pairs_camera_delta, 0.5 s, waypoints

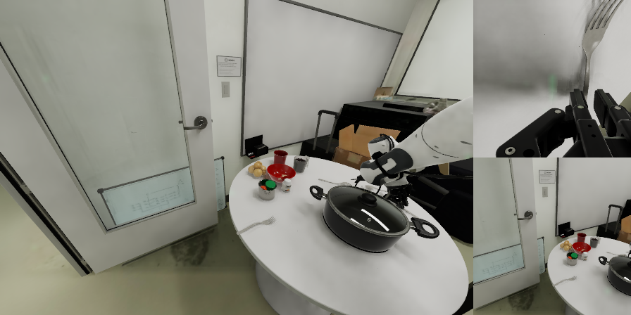R 750 213 704, 49 84 22, 86 -51 7, 16. Camera 537, 1 -88 -47

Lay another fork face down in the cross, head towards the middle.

position x=+6 y=+4 z=+10 rotation rx=+0.7 ry=-1.8 rz=-0.8 grip=+1
